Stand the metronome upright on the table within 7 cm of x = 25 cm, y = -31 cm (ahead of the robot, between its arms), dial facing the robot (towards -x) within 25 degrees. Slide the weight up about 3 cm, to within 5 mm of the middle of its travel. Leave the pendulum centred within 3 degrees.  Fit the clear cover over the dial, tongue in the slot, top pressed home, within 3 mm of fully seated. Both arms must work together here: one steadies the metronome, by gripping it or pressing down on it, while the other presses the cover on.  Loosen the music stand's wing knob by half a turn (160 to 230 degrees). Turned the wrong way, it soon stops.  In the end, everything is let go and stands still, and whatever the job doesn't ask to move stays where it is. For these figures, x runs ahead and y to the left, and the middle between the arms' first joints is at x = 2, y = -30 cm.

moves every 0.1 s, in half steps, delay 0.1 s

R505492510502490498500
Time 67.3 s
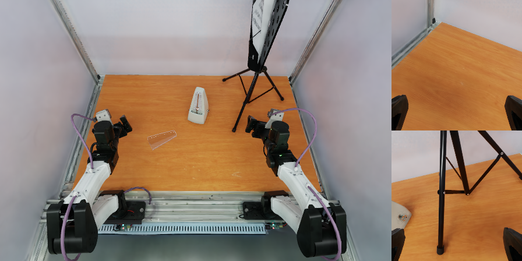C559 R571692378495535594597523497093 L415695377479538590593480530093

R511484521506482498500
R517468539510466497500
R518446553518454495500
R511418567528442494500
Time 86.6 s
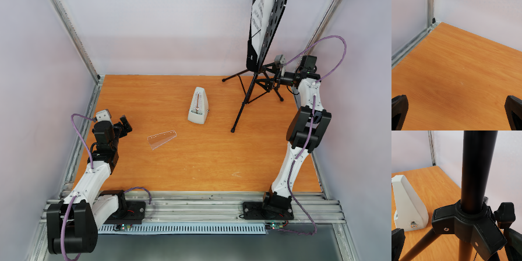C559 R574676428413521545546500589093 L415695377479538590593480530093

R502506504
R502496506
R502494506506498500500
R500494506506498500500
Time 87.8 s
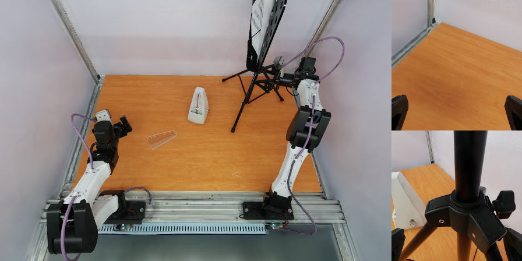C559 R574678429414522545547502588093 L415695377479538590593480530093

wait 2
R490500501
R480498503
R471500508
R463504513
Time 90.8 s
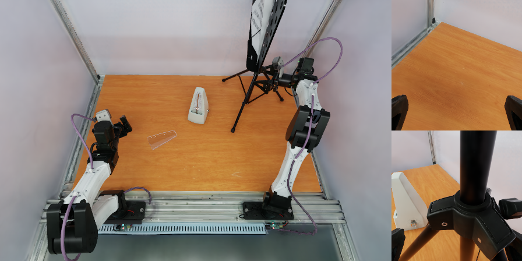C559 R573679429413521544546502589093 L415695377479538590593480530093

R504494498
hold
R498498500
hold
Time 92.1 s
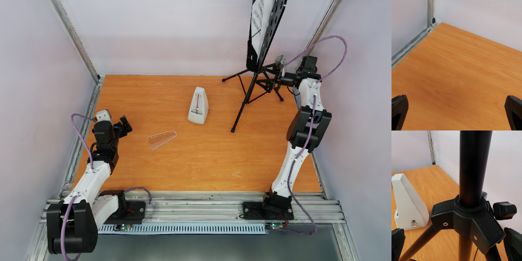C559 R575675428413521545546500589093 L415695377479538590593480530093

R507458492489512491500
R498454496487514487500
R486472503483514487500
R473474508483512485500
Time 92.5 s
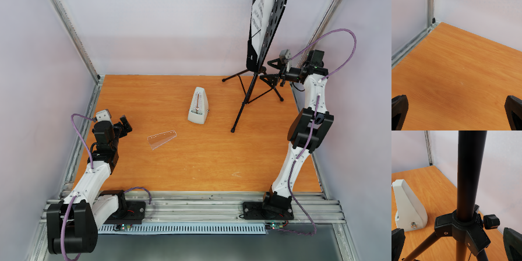C559 R577668427415524548549499587093 L415695377479538590593480530093

R463488513485510487500
R451506519483506489500
R465526518482506493500
R475530518484508493500
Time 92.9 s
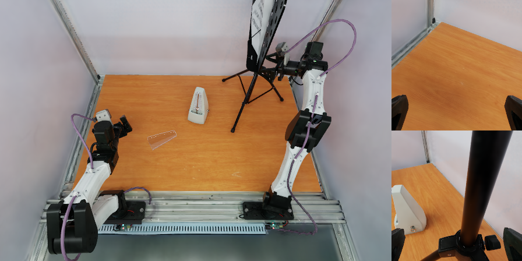C559 R572661428417529549550497587093 L415695377479538590593480530093

R485540521484508495500
R491546519484508495500
R493548516486506495500
R499550514488506495500
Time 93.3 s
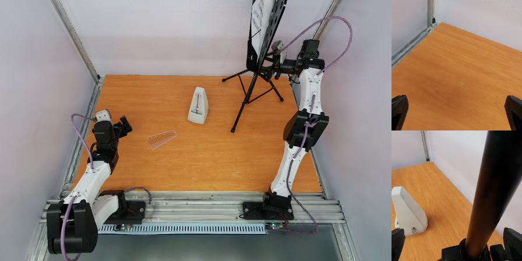C559 R569661429418531549551498586093 L415695377479538590593480530093

R505554512488506497500
R509554511490506497500
R513546509492506495500
R516536505496506496500
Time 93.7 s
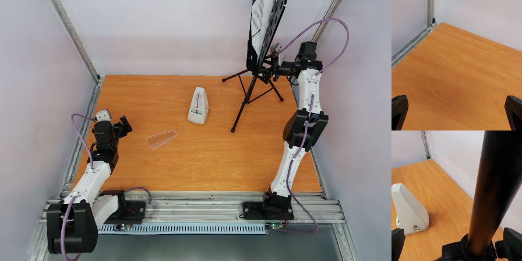C559 R569665429418533547551502586093 L415695377479538590593480530093

R516528503498504496500
R514528503498504496500
R514526503494506496500
R514526503494506496500
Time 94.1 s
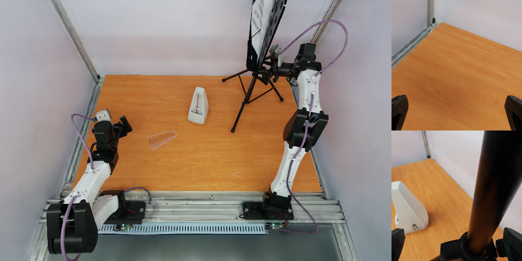C559 R569666429418532547550500587093 L415695377479538590593480530093

R514526503492506495500
R514526503492506495500
R514526503492506495500
R512526503492506497500
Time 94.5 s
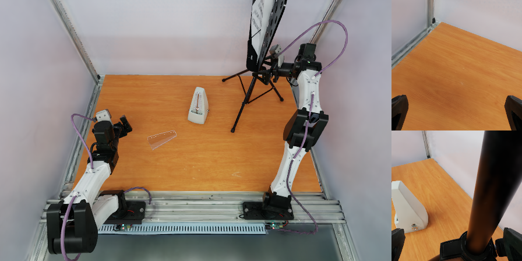C559 R569667429418532547550500587093 L415695377479538590593480530093

R510524503492506497500
R510524503492506497500
R508522503490506497500
R506520502490504499500
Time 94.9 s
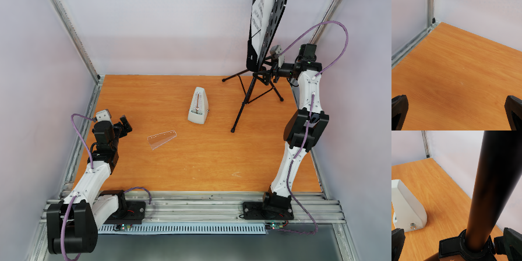C559 R570667429418532548550498587093 L415695377479538590593480530093

R506520502492504499500
R504518502492504499500
R502518502492502499500
R498516502492502499500
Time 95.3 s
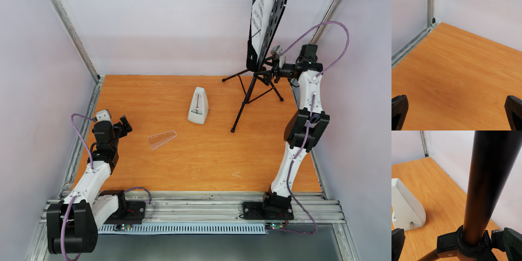C559 R571668429420534549552499585093 L415695377479538590593480530093

R490506499
R488496499502494504500
R488488499506494504500
R490486499508494505500
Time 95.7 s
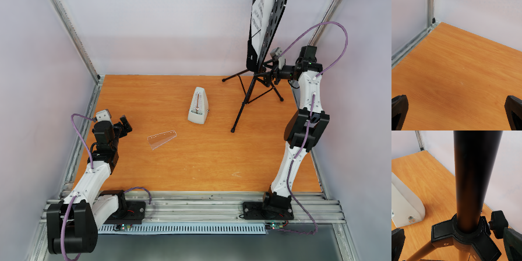C559 R573671429422538550555503584093 L415695377479538590593480530093

R490484499508494505500
R492484499508494505500
R492484499508494505500
R494484500508496503500
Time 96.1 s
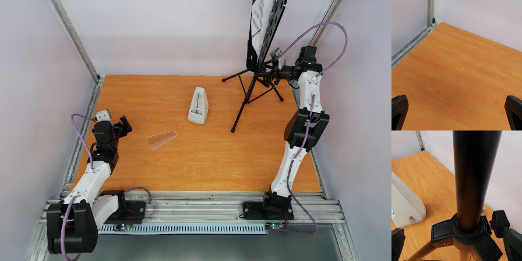C559 R572672429421537549554504584093 L415695377479538590593480530093

R496486502508496501500
R496488502506498500500
R498490502506500498500
R498490502
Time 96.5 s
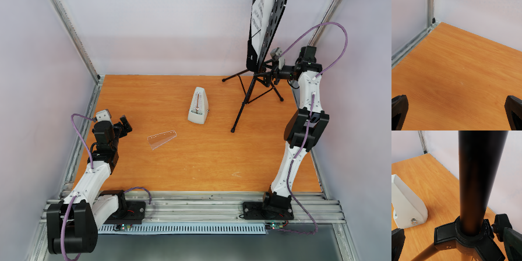C559 R572671429420535548553504585093 L415695377479538590593480530093

R500492502
R498492498
R498492498
R498492498
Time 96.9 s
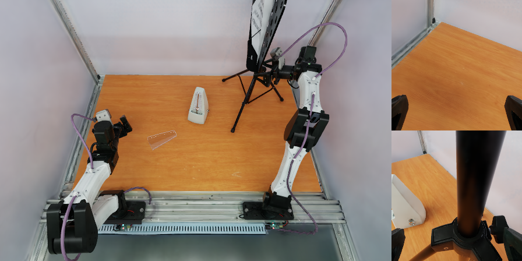C559 R572671430420535549553502585093 L415695377479538590593480530093

R498490496
R500492496
R502492496
R502490496
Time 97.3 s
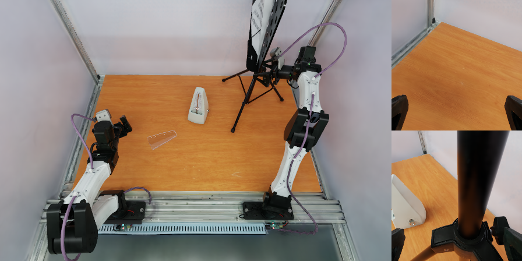C559 R571671430420535549553502585093 L415695377479538590593480530093

R502492498
R504496496502500500500
R508504497
R510512497504498504500
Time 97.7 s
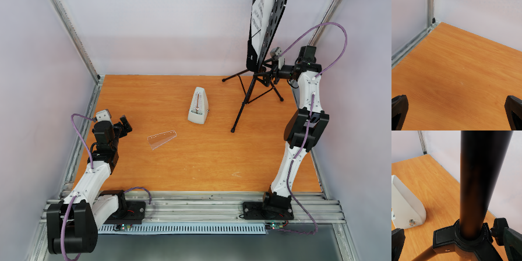C559 R571670429420535549553502585093 L415695377479538590593480530093

R512518497505496508500
R510516497509492511500
R510520497509490515500
R510526499507490517500
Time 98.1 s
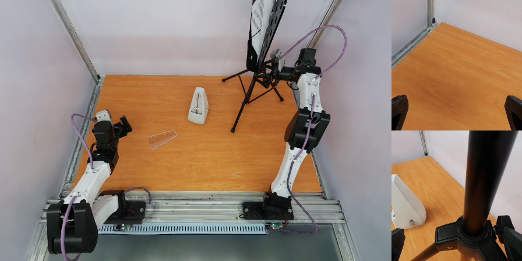C559 R571671429418532549551501586093 L415695377479538590593480530093

R510530499507490519500
R506536500503492514500
R504540502499494512500
R497542508493496510500
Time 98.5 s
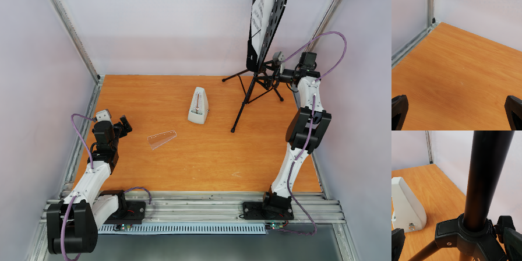C559 R572672428414523546547497588093 L415695377479538590593480530093

R493546510491500507500
R495544510490500505500
R497540510490500503500
R497528508492500503500
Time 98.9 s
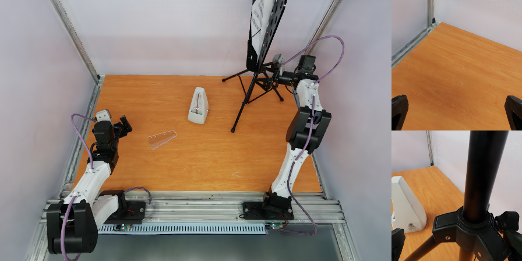C559 R572675429414521546547498588093 L415695377479538590593480530093

R497526510492500501500
R497526510492500501500
R499528508494500502500
R504528506494500502500
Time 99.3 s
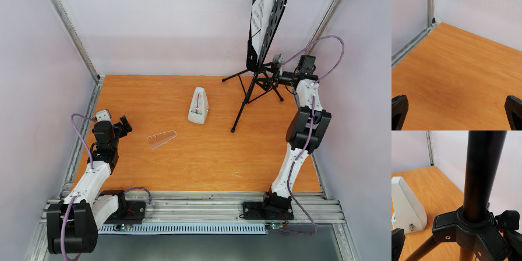C559 R572675429414521546547499588093 L415695377479538590593480530093

R510528505494500502500
R514528503494500502500
R518526499494500502500
R524522498494500502500
R522518498
R518516499
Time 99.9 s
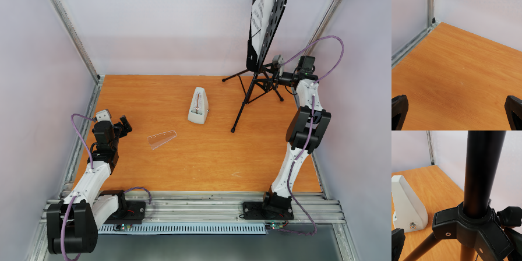C559 R572676428414521545547500589093 L415695377479538590593480530093

R516516499
R516514499
R518512501
R518512501
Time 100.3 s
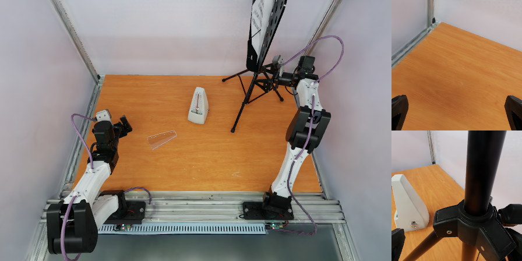C559 R572676428413522545546501589093 L415695377479538590593480530093

R516512501
R510506499
R504498498
R498494498
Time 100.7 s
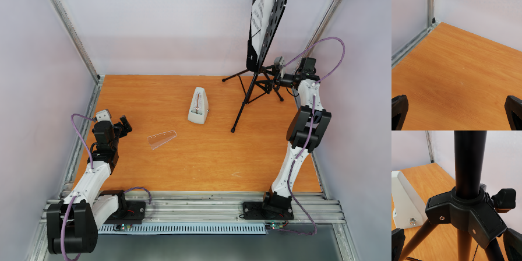C559 R575679428414522545547502588093 L415695377479538590593480530093

R496494498
R498496500
hold
hold
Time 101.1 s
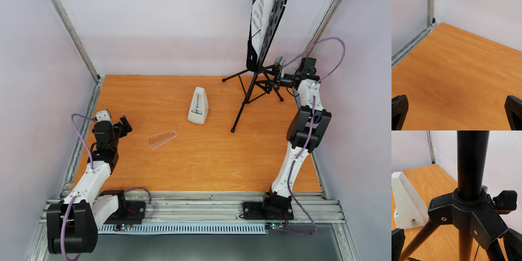C559 R574678428413521545546502589093 L415695377479538590593480530093

R519492491500506498500
R537486483498514496500
R549482465496526494500
R554476450497536492500
R514470441501544488500
R478474442499548488500
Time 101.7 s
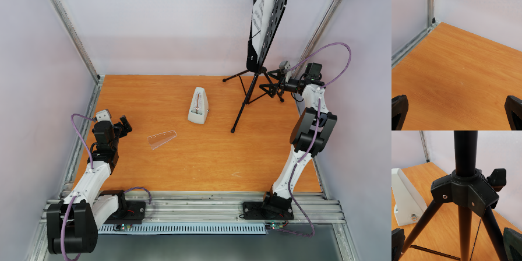C559 R580680422418523552554506584093 L415695377479538590593480530093

R466482464503542488500
R457484479507542488500
R453492485507542488500
R450506476503544490500
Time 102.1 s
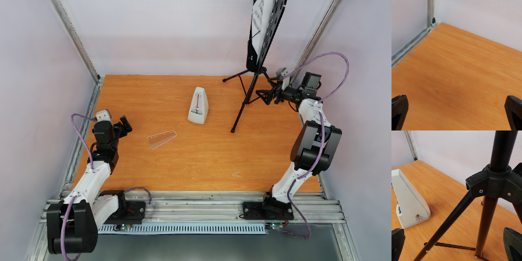C559 R574679412428528563567506574093 L415695377479538590593480530093

R446498476505548490500
R446490476507552490500
R455490481507550492500
R455492485506554494500
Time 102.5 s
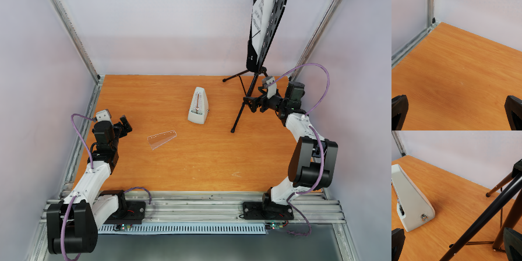C559 R562683405439534572577506563093 L415695377479538590593480530093

R457494489506556494500
R461500489506554496500
R459496491508558497500
R462492495510562497500
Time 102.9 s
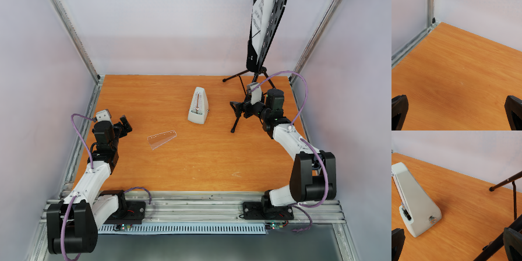C559 R549685400451538579586504551093 L415695377479538590593480530093

R468490498510560499500
R466488498510560501500
R472486502512564501500
R476488504512562503500
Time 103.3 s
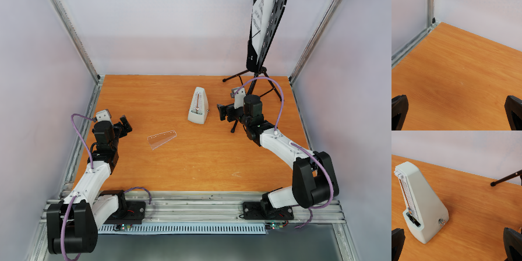C559 R537687397466540585593501537093 L415695377479538590593480530093

R463490507512562503500
R463480513514564505500
R467470516516562505500
R461476509514560505500
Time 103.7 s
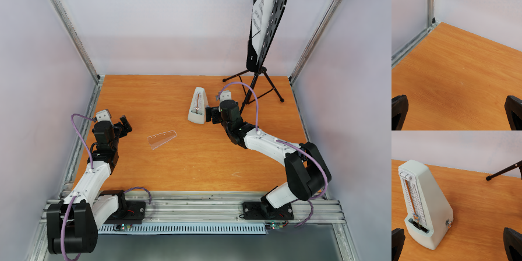C559 R525690396483541589598498520093 L415695377479538590593480530093

R464488505510564503500
R468492504508560503500
R470500506508556501500
R483502507506554500500
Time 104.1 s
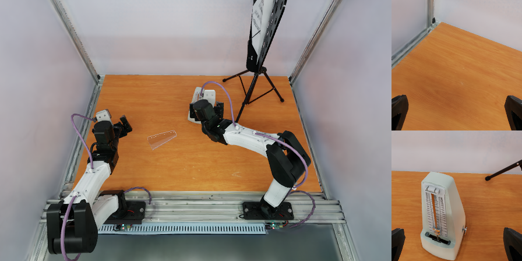C559 R513690397499540591600499501093 L415695377479538590593480530093

R489500511508550499500
R491500507508544499500
R502498498508536497500
R508496501508532497500
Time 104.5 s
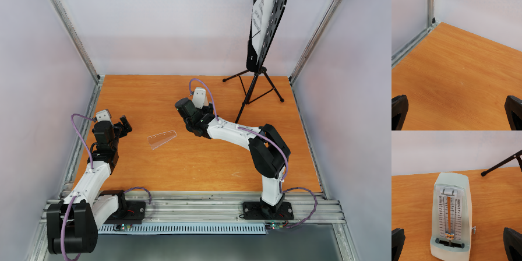C559 R506692400513542590599500486093 L415695377479538590593480530093

R512492503508528497500
R508490507510524497500
R508494505510522497500
R506494502510520495500
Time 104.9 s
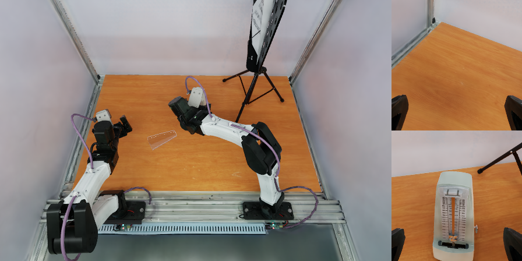C559 R504693402519543588598500479093 L415695377479538590593480530093

R504492504510520497500
R504490504510518497500
R508486501510516495500
R512486495510516495500
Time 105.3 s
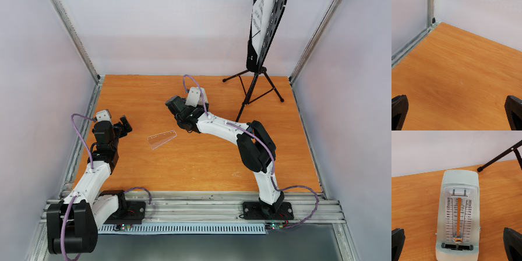C559 R503694404522543587597500476093 L415695377479538590593480530093

R515484493512514495500
R512482495512514495500
R512484495512512495500
R512484495512512495500
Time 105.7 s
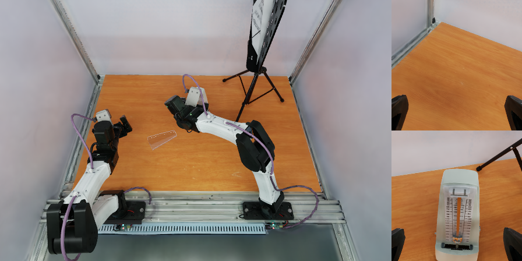C559 R503694404523544587597499475093 L415695377479538590593480530093

R510484495512512495500
R512486497510510497500
R512490501508508497500
R510494503504506498500
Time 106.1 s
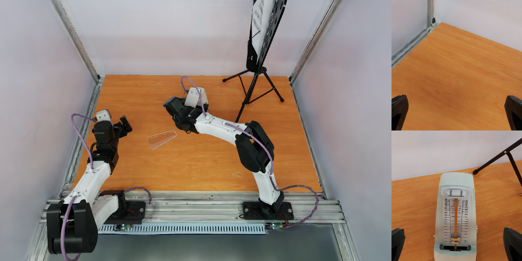C559 R503693403526540588596499472093 L415695377479538590593480530093

R506498502
hold
hold
hold
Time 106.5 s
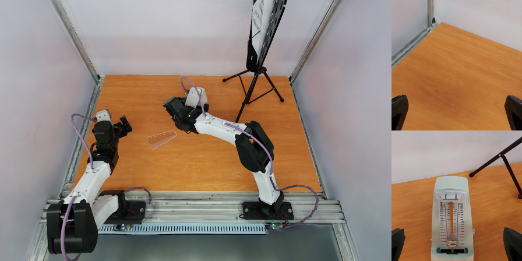C559 R504692403529538588595499469093 L415695377479538590593480530093

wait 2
R503504516
R504508532
R505512544500498500493
R509512551500498502493
R507508541500496502495
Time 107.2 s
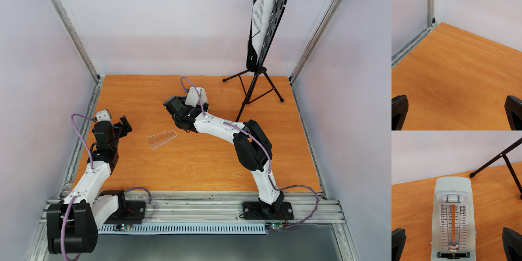C559 R505694406530538588595498468089 L415695377480538590593480530093

R502504534500494502495
R496502530500494502500
R496504530500494502500
R498504526498494502500
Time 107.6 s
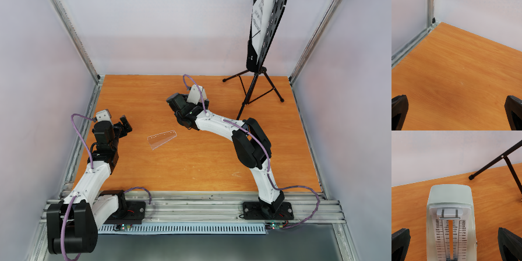C559 R506696410531537588595498468083 L415695377480538590593480530093

R500504524498494502500
R500502524498494504500
R498502526500494504500
R500504526498494502500
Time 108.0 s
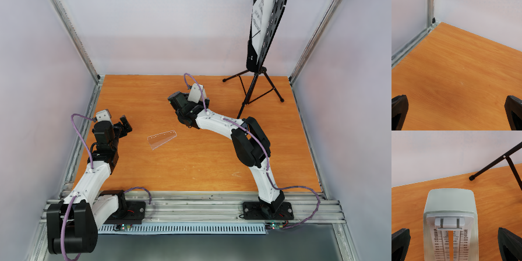C559 R507697412531538588595498468083 L415695377480538590593480530093

R498504524498494502500
R497502518498494502480
R495498514500494504480
R493496510500494502487
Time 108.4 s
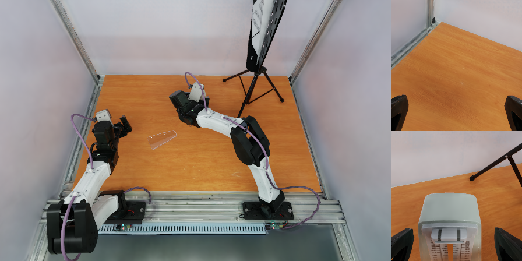C559 R508698415531538587595498468070 L415695377480538590593480530093

R495496510500494502500
R495498508498494502500
R495498508
R497498508498496502460
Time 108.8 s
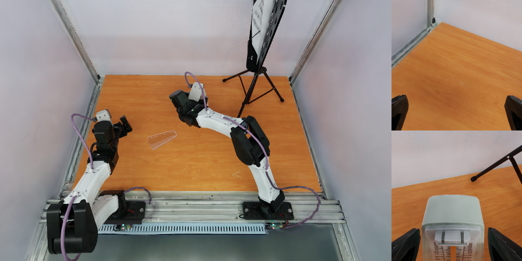C559 R507698415529538588595498469063 L415695377480538590593480530093

R498498506500498502460
R498496504500498502460
R498496502500498502460
R498496502502500502460
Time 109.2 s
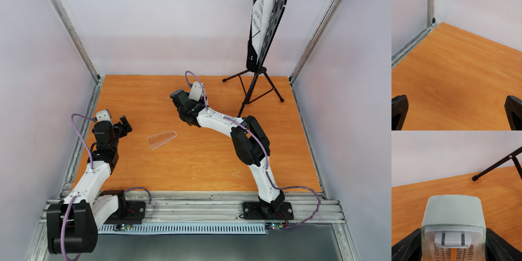C559 R507698416528539588595498470054 L415695377480538590593480530093

R498496502
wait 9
R496480496
R495462490
R489446479
R488432467
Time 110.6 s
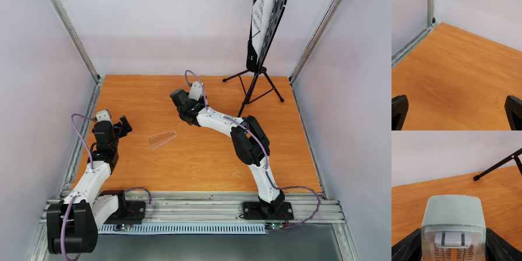C559 R507698416528540588596498471054 L415695377480538590593480530093

R494434472
R496438474506502500490
R501442480508504501490
R507442486510506503490
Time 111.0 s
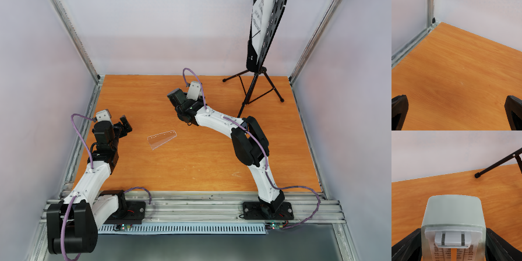C559 R505697414527542586596496472054 L415695377480538590593480530093

R507438490512506503490
R507438490512506505490
R507440492512506505490
R507444490512504503490
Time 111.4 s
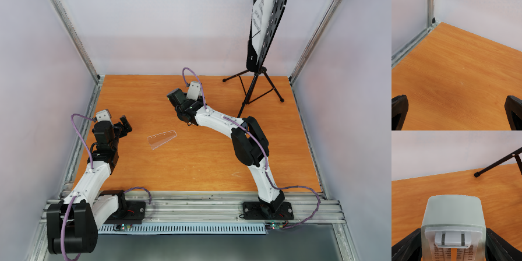C559 R505696413527543586596496472054 L415695377480538590593480530093

R511450493512504503490
R510462497510504501490
R508486501504504498490
R504510504
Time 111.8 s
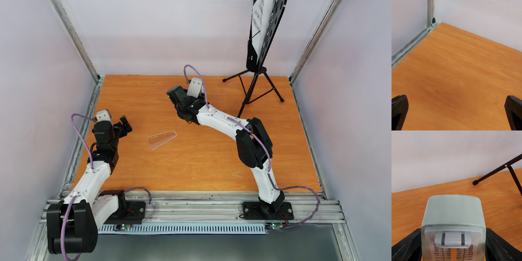C559 R506687412528539588595500470054 L415695377480538590593480530093

R498524504
R496524506
R496524506
R496524504
R496522504
R496522504
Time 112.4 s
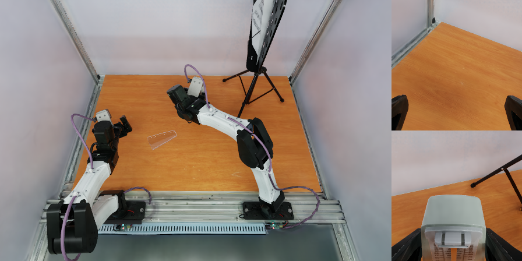C559 R506687412529538588595500469054 L415695377480538590593480530093

R496516504
R498508502
hold
R498496502
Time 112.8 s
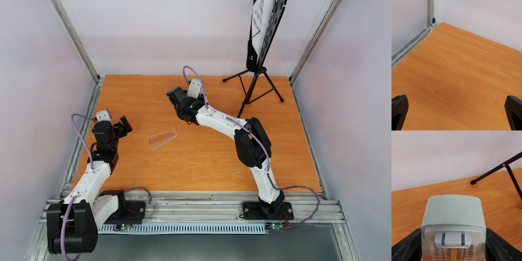C559 R506690412529539587595497469054 L415695377480538590593480530093

R498494500
R498496500
R498496500
R498496500
R498494500
R498494500
R498494500
R500494500
